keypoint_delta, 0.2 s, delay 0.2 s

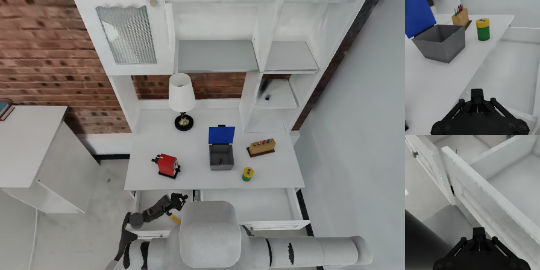R 150 1249 236, -69 55 48, 58 2 81, 0. L -71 1104 385, 84 20 51, 49 14 -86, 0. Camera 1195, 1 82 57, 100 -1 0

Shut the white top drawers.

R495502515511504511512503510 L487528458495507505494509505
